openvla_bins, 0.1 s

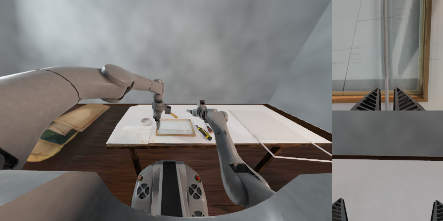R 258 1 871, 0 -8 100, 100 1 0, 119. L -66 142 778, -5 86 50, -3 50 -86, 19. Base. Camera 547, 0 -87 -50

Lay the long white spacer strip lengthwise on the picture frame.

128 128 128 128 128 128 252 127 126 129 129 127 127 43 128 128 128
